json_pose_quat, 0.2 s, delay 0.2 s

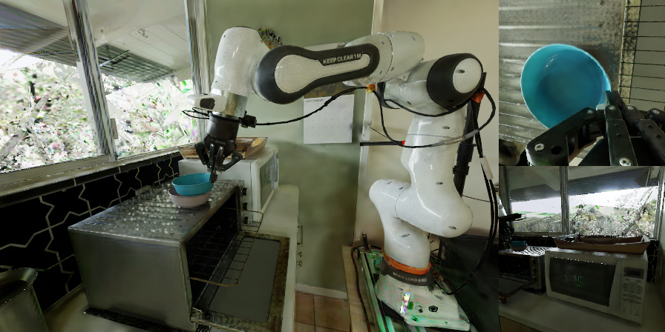R 517 238 334, 29 2 -96, -95 -10 -29, 3. Camera 240 662 476, 37 -90 -22, -93 -37 -4
{"arm": {"position": [0.517, 0.238, 0.334], "rotation": [0.104, -0.736, 0.661, -0.104], "gripper": 0.003}}

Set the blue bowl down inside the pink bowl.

{"arm": {"position": [0.532, 0.243, 0.319], "rotation": [0.114, -0.739, 0.655, -0.103], "gripper": 0.000}}
